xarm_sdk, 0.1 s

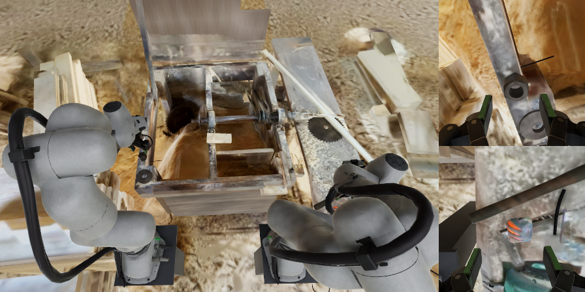R 161 -576 220, -1 1 -100, 6 -100 -1, 80. L 431 369 185, 0 0 -100, -20 -98 0, 63. Camera -158 -31 1224, 50 0 -86, -1 -100 -1
right.set_servo_cartesian([161.1, -576.0, 219.8, -179.4, 0.3, 3.5])
right.set_gripper_position(750)
left.set_servo_cartesian([431.1, 369.3, 185.3, 179.8, -0.2, -11.4])
left.set_gripper_position(586)

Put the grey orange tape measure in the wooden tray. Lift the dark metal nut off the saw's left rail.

right.set_servo_cartesian([149.3, -583.2, 196.2, -180.2, 0.0, 4.5])
right.set_gripper_position(744)
left.set_servo_cartesian([428.4, 369.9, 185.2, 179.8, -0.2, -10.9])
left.set_gripper_position(583)
